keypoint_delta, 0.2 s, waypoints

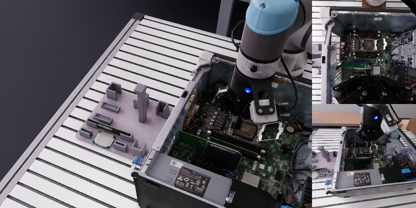R 188 639 482, 0 100 0, 92 0 -40, 0. Camera 828, 0 77 64, 100 0 0

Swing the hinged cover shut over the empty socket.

R608565509500499499500499499
